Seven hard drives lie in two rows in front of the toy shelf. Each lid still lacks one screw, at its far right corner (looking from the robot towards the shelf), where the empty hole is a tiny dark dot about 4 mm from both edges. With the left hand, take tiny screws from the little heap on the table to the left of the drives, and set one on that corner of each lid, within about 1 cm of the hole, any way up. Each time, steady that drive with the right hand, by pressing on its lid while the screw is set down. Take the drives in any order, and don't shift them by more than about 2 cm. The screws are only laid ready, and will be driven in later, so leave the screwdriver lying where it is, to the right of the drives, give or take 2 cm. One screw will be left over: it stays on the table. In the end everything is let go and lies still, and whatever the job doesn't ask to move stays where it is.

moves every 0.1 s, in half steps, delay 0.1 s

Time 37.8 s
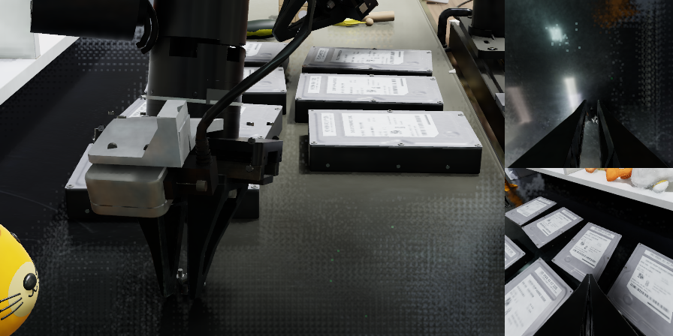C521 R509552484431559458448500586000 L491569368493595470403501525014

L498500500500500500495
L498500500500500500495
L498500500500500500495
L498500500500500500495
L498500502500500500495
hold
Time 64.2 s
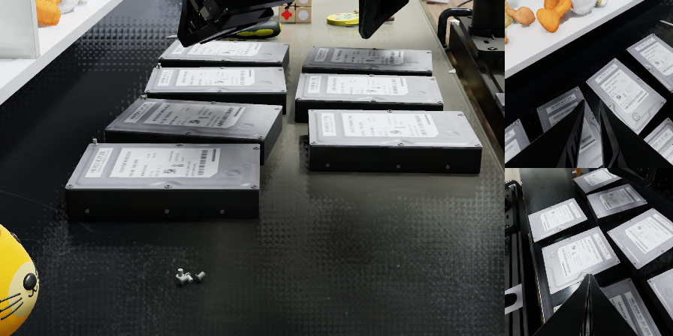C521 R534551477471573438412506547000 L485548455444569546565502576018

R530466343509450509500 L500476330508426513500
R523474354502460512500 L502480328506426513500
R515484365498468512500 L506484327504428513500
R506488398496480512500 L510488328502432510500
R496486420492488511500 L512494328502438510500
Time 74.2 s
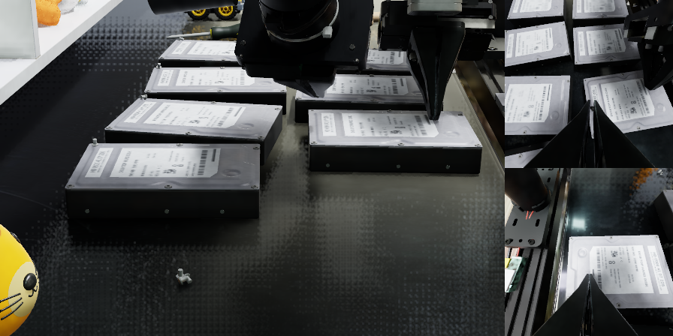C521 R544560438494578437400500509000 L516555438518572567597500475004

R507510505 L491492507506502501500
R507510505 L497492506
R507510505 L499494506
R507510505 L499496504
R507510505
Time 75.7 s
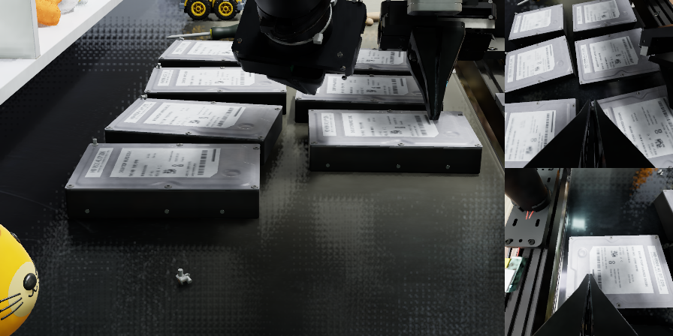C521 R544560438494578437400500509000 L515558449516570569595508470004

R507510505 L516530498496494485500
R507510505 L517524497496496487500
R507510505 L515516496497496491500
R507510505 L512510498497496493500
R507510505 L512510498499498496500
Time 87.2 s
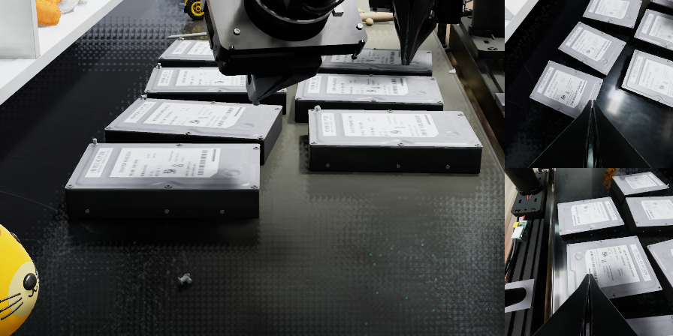C521 R543556471480570432404499527000 L502548415480576562596503528001

R509520497 L533504655499548494500
R509516497 L533506655499546494500
R509516497 L529512654497540493500
R509514497 L521516653495534493500
R510512500 L513522640495518495500
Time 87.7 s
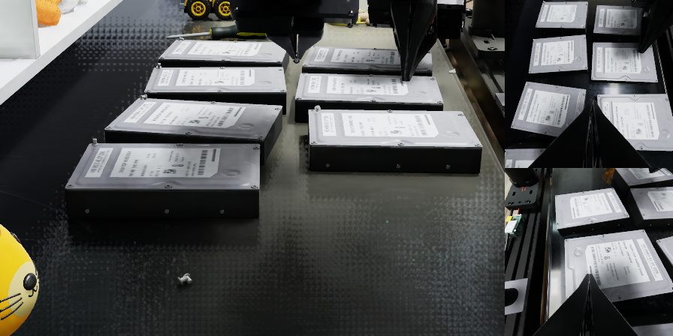C521 R543560471480570432404499527000 L512549449507575565599502487001

R512512500 L509532629495504495500
R512512502503498494500 L506536594493492493500
R512512502503498494500 L502536569491488493500
R512512502503498494500 L492524537491488495500
R512510500 L491520519491490495500
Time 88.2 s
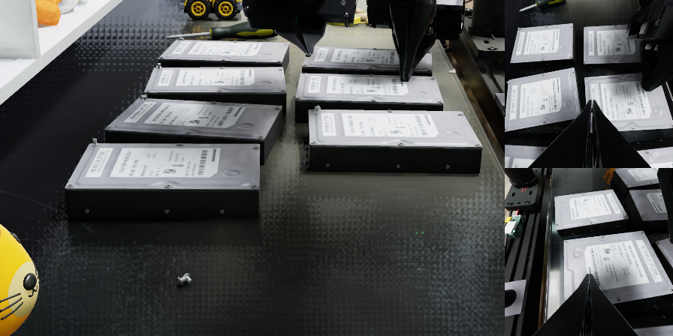C521 R542560470480570431404499527000 L516554471513575565598502478001

R512508500 L488512510494492497500
R510508500 L486508510496494499500
R510508500 L488508510
R510508500 L488508510
R510508500 L490504511
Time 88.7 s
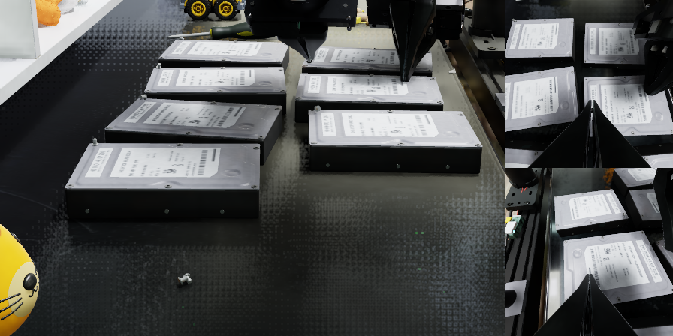C521 R542560470480570431404499527000 L516556471512576564598499482001

R510508500 L491500509
R510508502 L491496505
R510508502 L495498503
R510508502
R510506502
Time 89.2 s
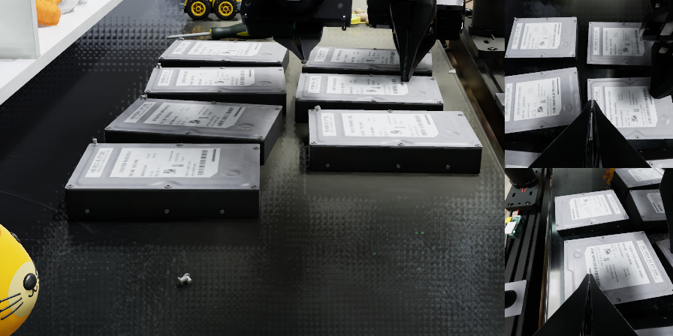C521 R543560470480570431404499527000 L515556472511577563598500483001

R510506502
R510508502 L503502519
R510506502 L506504539502502502500
R510506502 L508510554
R510506502 L510514556500498500500
R510506502 L504522537
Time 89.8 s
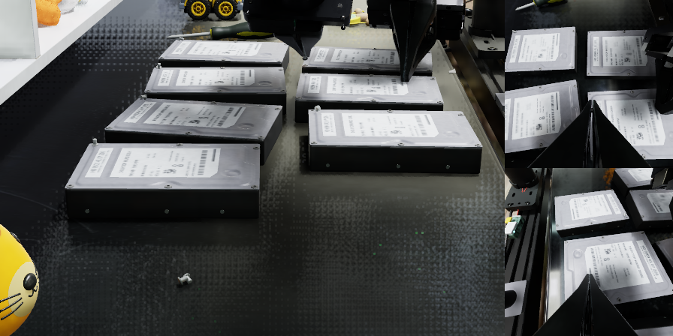C521 R543560470480570431404499527000 L515557480511576564598503480001

R510506502 L503528519497494495500
R510508502 L500526502495494495500
R510506502 L500522498495496495500
R510506502 L501514496
R510506502 L500508498
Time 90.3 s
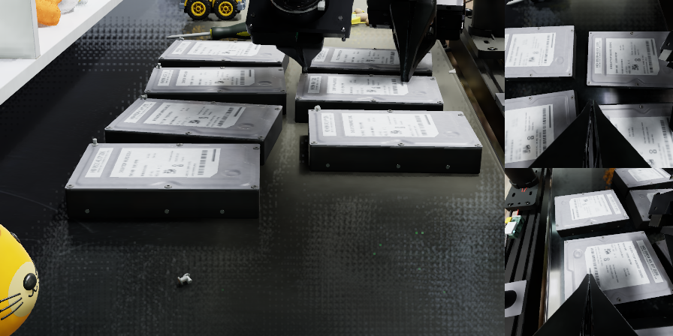C521 R543560470480570431404499527000 L516561484511577563598501482001

R510506502 L500504498
R510506502
R510508502
R510506502
R510506502
R510506502
R510506502
R510506502
R510506502
R510506502
R510508502 L502502498500500500523
R510508502 L502500498500500500523
R510508502 L502502498500500500513
R510506502 L503502496
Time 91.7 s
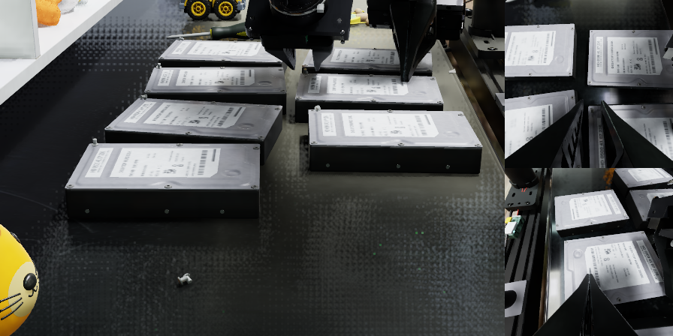C521 R543560470480570431404499527000 L516561484511577563598501482023

R510508502 L500486500502500502500
R510506502 L498472502505500505500
R510506502 L493458505509500509500
R510506502 L491442509512500512500
R504494499498498502500 L485426479510482512500
R501482494493498507500 L480418446507462507500
R508462511500498500500 L476432407504440503500
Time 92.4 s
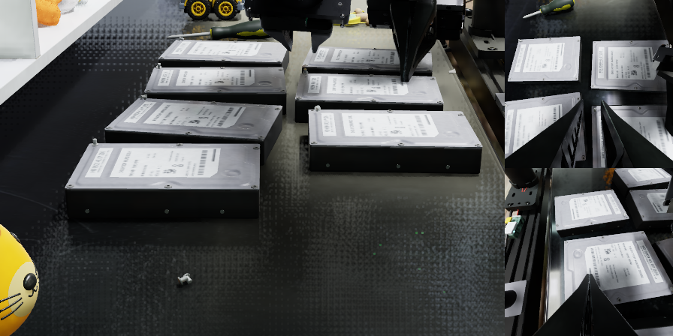C521 R543560470480570431404499527000 L514554483505574567599506486023

R516440527503498494500 L468458382500424498500
R503426521502498500500 L469484376497416493500
R483420505497498510500 L466492379499412494500
R478414513502496512500 L465492385501410496500
R485418532511496510500 L465494385501408496500
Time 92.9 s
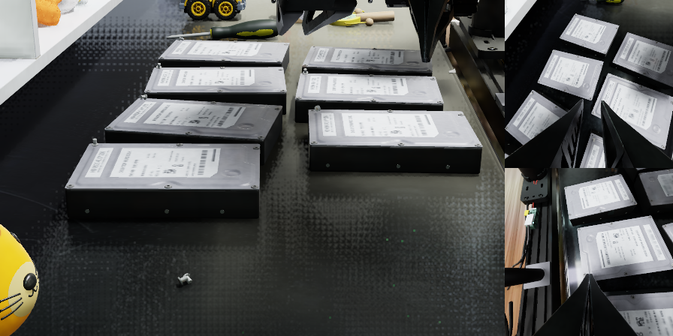C521 R549555477488578438404507528000 L510547461474574562595506532023

R488428555519496509500 L466496390501408496495
R487440571527494510500 L467500388501406496495
R486468575528492512500 L471504384501406496495
R483488568526490516500 L472504382501404496495
R482504550520488517500 L472502382500404498500
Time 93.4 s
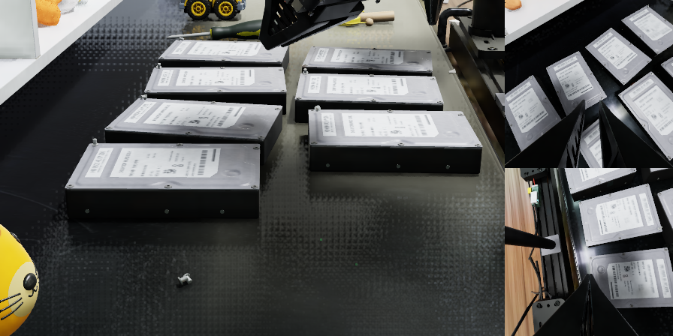C521 R553550491495589455405510530000 L504546441447574541564503577017

R481508533514490516500 L472502380500404498500
R485504518508492511500 L474502379500404500500
R490500511505494507500 L476502377502404500500
R489496504503496507500 L477500375502404502500
R489494504501498506500 L477500375501404504500
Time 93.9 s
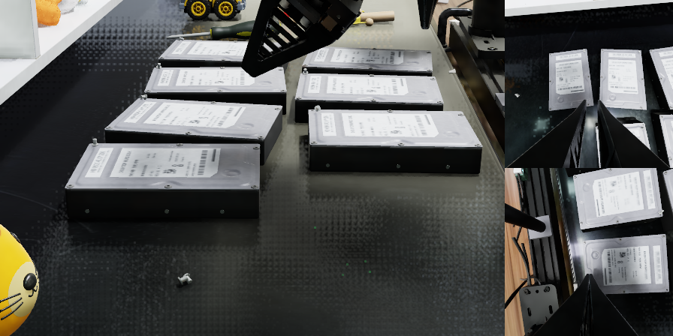C521 R552552497493592462404504526000 L499547420436576506511501599014

R490492502499500506500 L475498373499406504500
R490492500499500506500 L473492372499406506500
R490492500499500506500 L468488368500406510500
R492492499 L468490364500408512500
R492492499 L469514360498418512500
